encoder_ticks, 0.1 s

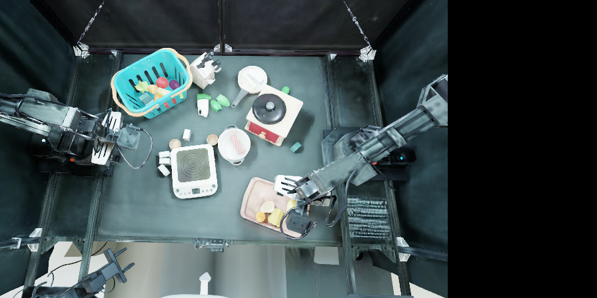R joints 32 -12 34 0 61 -41, -155 -225 113, -4 8 -100, -29 -96 -6, 55. L joints -10 -42 50 0 66 -2, -32 282 151, -4 -25 -97, 99 -16 0, 63. Camera -234 -28 876, 27 2 -96, 2 -100 -1
2413,1915,2437,2043,2744,1586,55,1934,1575,2622,2052,2797,2031,63

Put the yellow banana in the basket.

2449,1951,2443,2044,2755,1605,54,1934,1575,2622,2052,2797,2031,63
